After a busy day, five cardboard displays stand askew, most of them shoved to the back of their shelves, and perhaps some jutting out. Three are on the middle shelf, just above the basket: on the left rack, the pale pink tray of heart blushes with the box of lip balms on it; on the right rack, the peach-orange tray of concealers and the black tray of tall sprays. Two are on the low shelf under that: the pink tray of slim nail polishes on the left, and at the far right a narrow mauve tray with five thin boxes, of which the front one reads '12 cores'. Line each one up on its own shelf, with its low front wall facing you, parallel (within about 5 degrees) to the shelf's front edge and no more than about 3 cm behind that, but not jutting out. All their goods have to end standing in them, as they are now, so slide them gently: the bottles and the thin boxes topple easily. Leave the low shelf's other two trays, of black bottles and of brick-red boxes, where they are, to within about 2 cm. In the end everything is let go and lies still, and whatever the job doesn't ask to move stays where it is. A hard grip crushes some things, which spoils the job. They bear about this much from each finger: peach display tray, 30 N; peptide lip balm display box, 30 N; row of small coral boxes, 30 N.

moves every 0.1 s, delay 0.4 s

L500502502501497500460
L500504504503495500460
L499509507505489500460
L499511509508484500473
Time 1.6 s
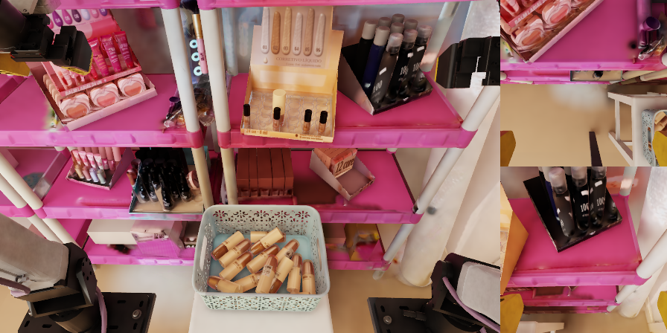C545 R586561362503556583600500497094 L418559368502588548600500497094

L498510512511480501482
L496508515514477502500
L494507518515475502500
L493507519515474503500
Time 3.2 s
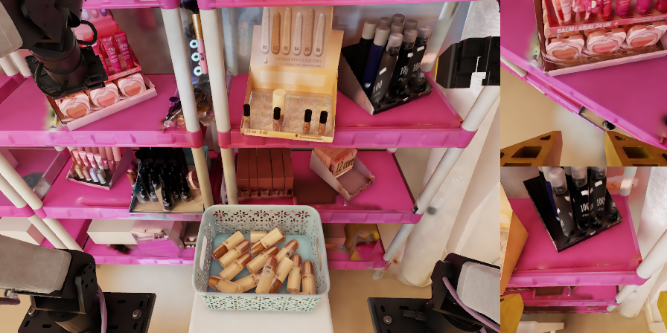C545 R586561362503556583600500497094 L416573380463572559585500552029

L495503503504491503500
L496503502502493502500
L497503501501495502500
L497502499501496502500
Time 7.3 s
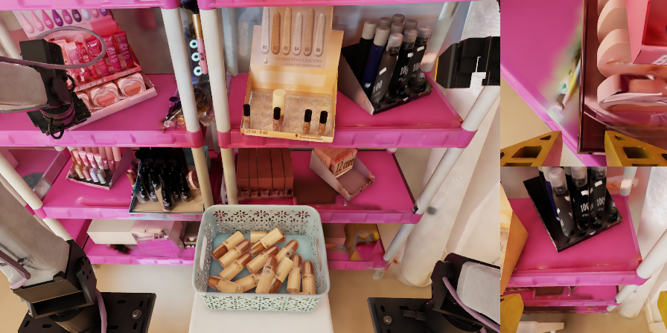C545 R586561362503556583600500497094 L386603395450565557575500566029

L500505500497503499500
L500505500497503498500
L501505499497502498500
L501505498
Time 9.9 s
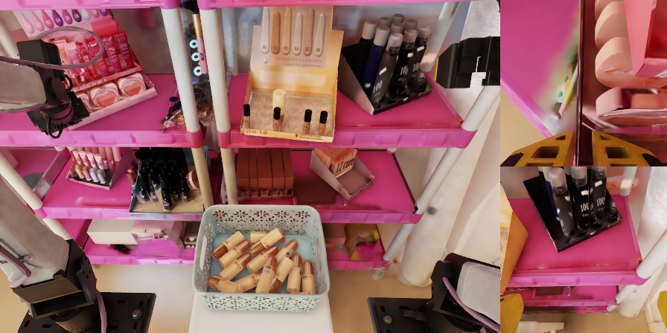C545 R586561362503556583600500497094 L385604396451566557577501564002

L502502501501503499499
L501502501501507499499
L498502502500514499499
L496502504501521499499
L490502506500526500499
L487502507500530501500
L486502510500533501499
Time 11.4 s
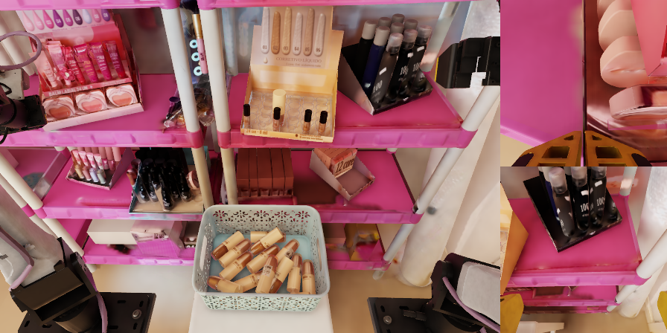C545 R586561362503556583600500497094 L370604398484568572597498523002

L499503512503519503499
L500503511503517504499
L501504510503515504499
L499503510503511504499
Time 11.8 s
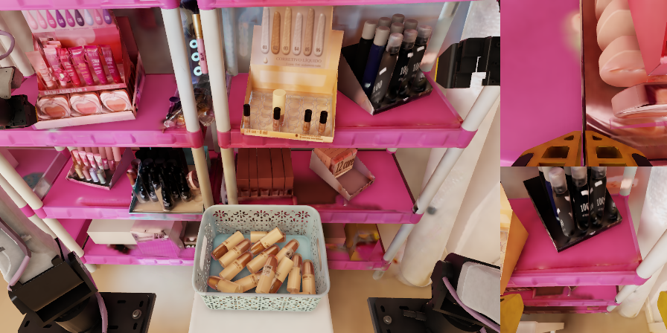C545 R586561362503556583600500497094 L366604400498568573600497506002

L496504509503507504499
L495504509503504504499
L495503508503504504499
L495504508503504504499
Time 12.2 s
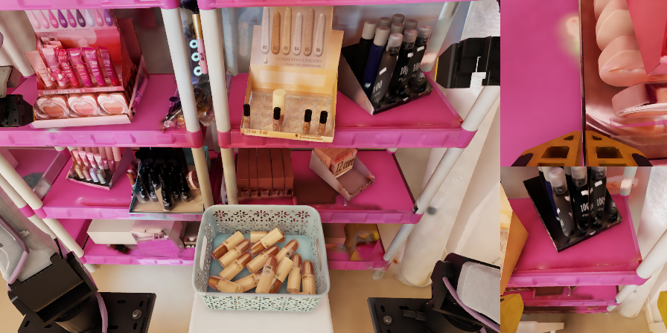C545 R586561362503556583600500497094 L365604402504568573600496498002

L495503508503504504499
L496503509503504504499
L496504509503504504499
L495504508503504504499
L496504507503503504499
L497504507503503504499
L496504507503503504499
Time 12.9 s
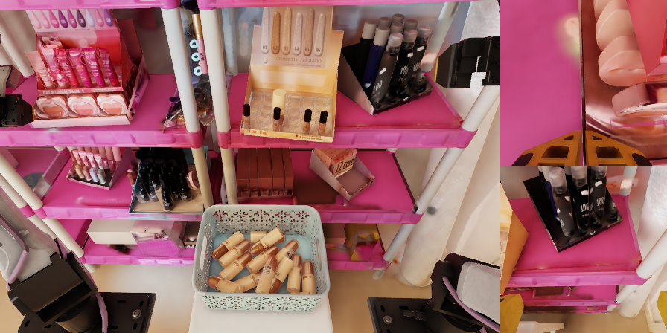C545 R586561362503556583600500497094 L365604402505568573600496497002

L495498508505503505527
L493492510506503506527
L492485511508502507519
L492478510508501506500
L493472508507500505500
L493466507507500505500
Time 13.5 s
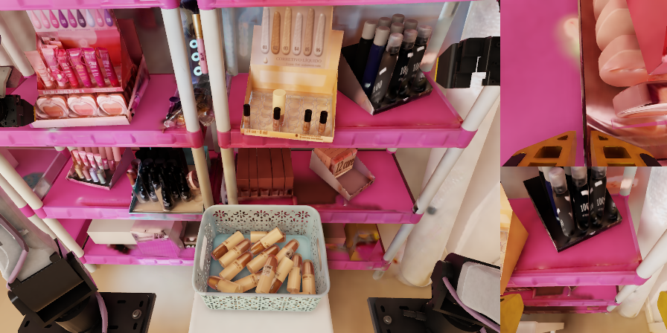C545 R586561362503556583600500497094 L364604403505567574600499495027

L493455499507500505500
L491444492508499505500
L491450481509500506500
L490457471510500506500
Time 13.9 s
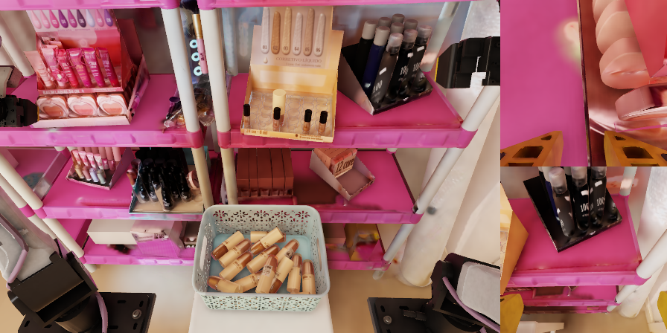C545 R586561362503556583600500497094 L364604402506568573600498493028

L492467466511501507500
L495474477510501506500
L497486486510503507500
L496494493510504508500
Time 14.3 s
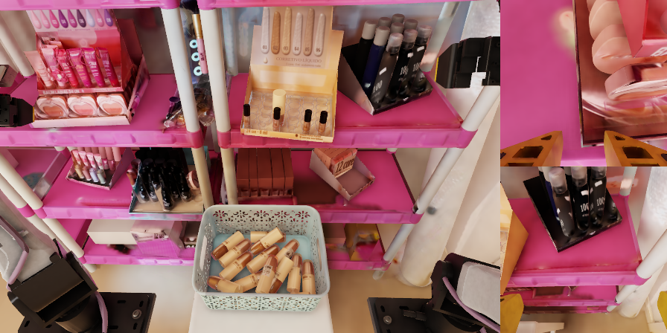C545 R586561362503556583600500497094 L364600395508570571600496494028

L496502491510504508500
L490495496512503510500
L488497503512503511500
L487501509512503511500
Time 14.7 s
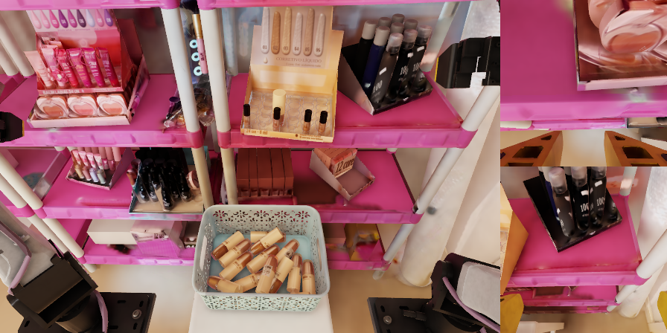C545 R586561362503556583600500497094 L366606385512571569599491492028

L489511511511504510500
L487509511510503509500
L486513512510503509500
L485513514511503510500
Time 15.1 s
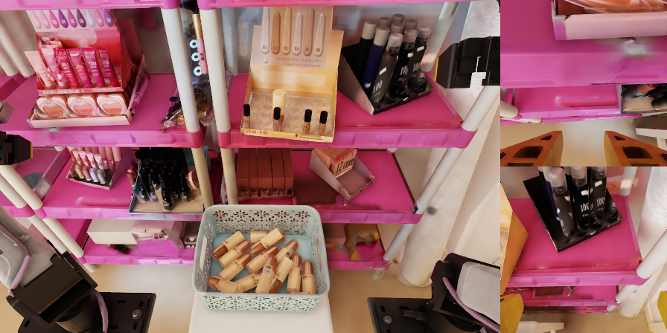C545 R586561362503556583600500497094 L369614380514572568599490489028

L485518515511503510500
L485512515511502510500
L484512517512503510500
L484513519513503511500
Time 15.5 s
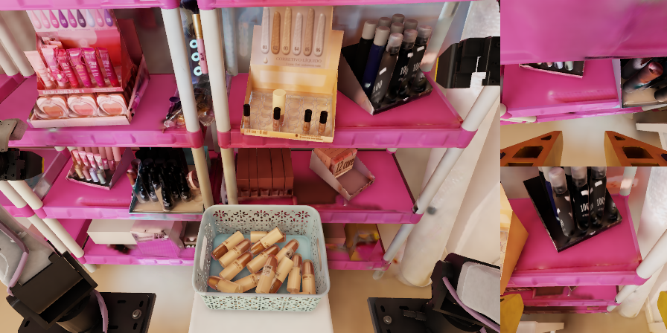C545 R586561362503556583600500497094 L370626379518573567598489485028

L485520519512504510500
L486513518511503509500
L485512523513503509500
L484512528516503510500
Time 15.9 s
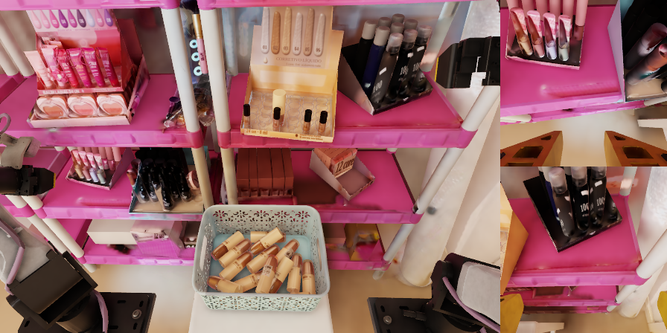C545 R586561362503556583600500497094 L371638378520573566598489482028

L485516530516503509500
L486509528515503508500
L486501531516503509500
L483494535517503509500
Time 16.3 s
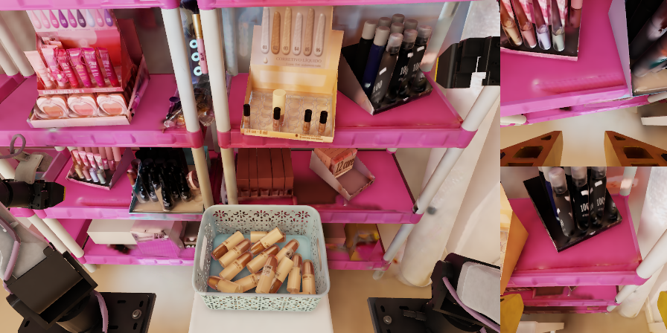C545 R586561362503556583600500497094 L372650379522572566597489479028

L482493535517502509500
L482492533516501508500
L483489530515501508500
L483485529514500507500
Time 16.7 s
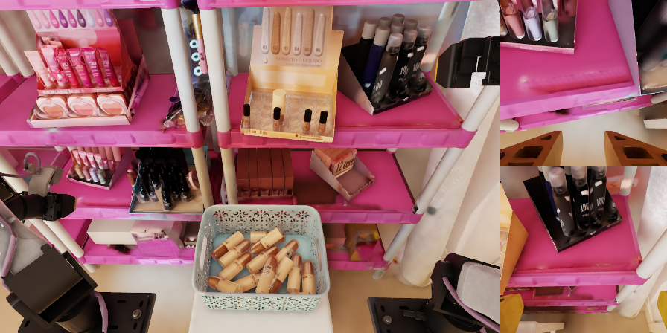C545 R586561362503556583600500497094 L374660380525569568597488477028

L483484528514500507500
L484484527513500506500
L485486526513500506500
L485487526513500505500
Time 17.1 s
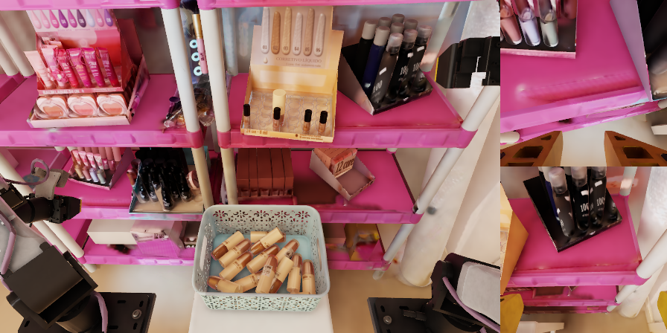C545 R586561362503556583600500497094 L373665383525567570596491474028

L486485525512500505500
L485482524512500506500
L485479523511500506500
L485479522511500506500
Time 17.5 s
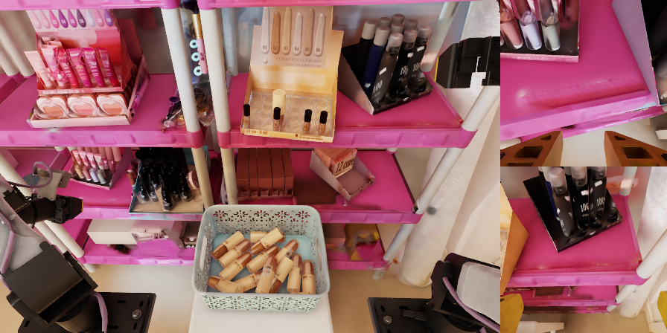C545 R586561362503556583600500497094 L373667385525565572596491474028

L485480521510500506500
L485480520510500506500
L487482518509500505500
L490485514507500505500
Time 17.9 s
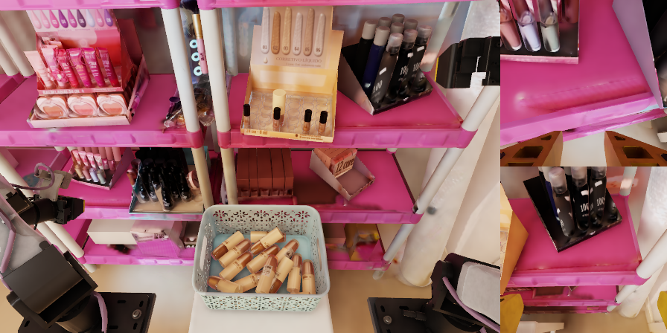C545 R586561362503556583600500497094 L373667386526564573596492473028

L492489509505499504500
L494492506504500503500
L496494503502500502500
L497495501
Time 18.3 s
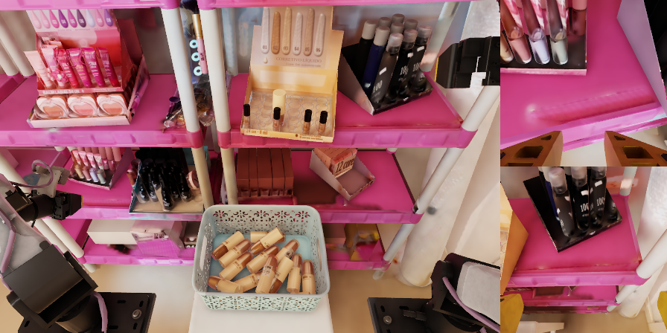C545 R586561362503556583600500497094 L371665389524560576596495473028

L497496501
L498497501
L497497501
L498497500
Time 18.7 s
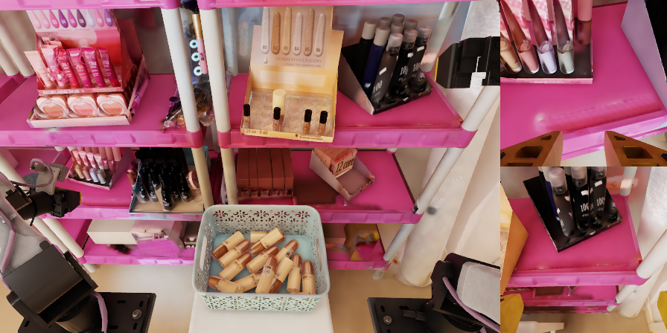C545 R586561362503556583600500497094 L370663390523559578596498473028

L499498500
hold
L500502498
L501502498
L500502498
